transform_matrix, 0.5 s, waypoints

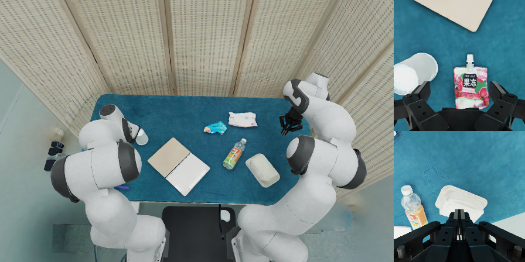R 512 -436 198, -37 24 -90, -54 -84 0, 1. L 457 380 115, 0 -5 -100, -97 24 -2, 85. Camera -86 15 1228, 50 1 -87, 3 -100 1
right matrix: 0.759 -0.538 -0.366 0.512 -0.483 -0.843 0.239 -0.436 -0.437 -0.004 -0.899 0.198; gripper: 0.001
left matrix: -0.236 -0.972 0.004 0.457 -0.970 0.235 -0.054 0.380 0.051 -0.016 -0.999 0.115; gripper: 0.085

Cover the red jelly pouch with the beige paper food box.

right gripper: 0.000
left matrix: -0.421 -0.901 -0.100 0.437 -0.879 0.433 -0.199 0.166 0.223 0.004 -0.975 0.136
